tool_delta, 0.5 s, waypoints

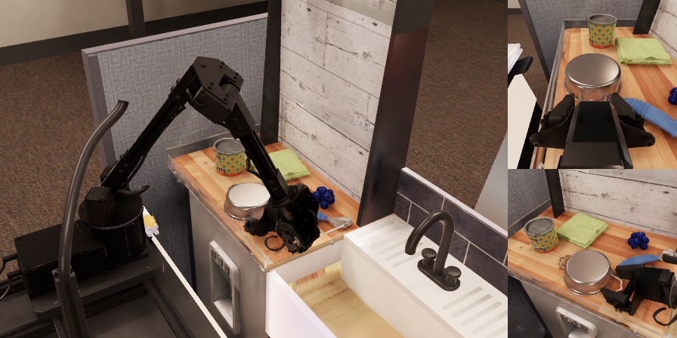R 17 613 793, -39 42 82, 90 -1 43, 47. Camera 630, 0 54 84, 100 0 0

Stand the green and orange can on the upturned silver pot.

R546504494498484503483
